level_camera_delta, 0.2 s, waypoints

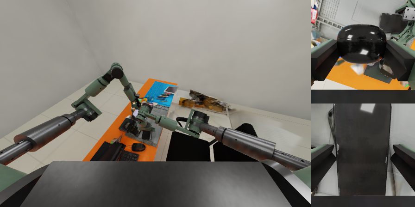R -82 748 365, 3 97 25, 99 0 -10, 73. L -155 544 494, 21 98 0, 3 -1 -100, 60. Base. Camera 753, 0 73 69, 100 1 0

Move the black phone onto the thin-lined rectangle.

R500500500500500500501 L500500500500500500494
